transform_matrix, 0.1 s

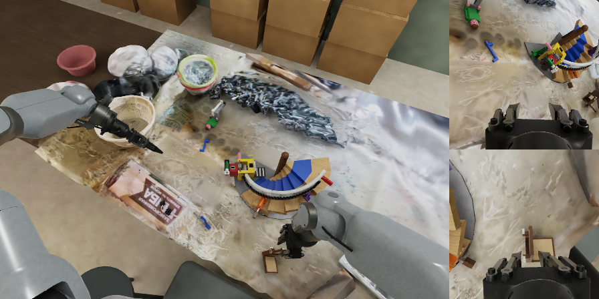R 366 -117 94, -8 14 -99, -86 -51 0, 31. L 470 378 167, 18 -75 -64, -36 -65 66, 51. Camera 135 -39 949, 47 23 -85, 44 -90 0
right matrix: 0.508 -0.857 -0.083 0.366 -0.845 -0.515 0.143 -0.117 -0.166 -0.002 -0.986 0.094; gripper: 0.031
left matrix: 0.915 -0.362 0.175 0.470 -0.115 -0.653 -0.748 0.378 0.386 0.665 -0.640 0.167; gripper: 0.051

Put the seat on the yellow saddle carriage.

right matrix: 0.505 -0.858 -0.090 0.363 -0.847 -0.513 0.138 -0.117 -0.165 0.007 -0.986 0.077; gripper: 0.032
left matrix: 0.915 -0.363 0.174 0.470 -0.116 -0.653 -0.748 0.377 0.386 0.665 -0.640 0.167; gripper: 0.052
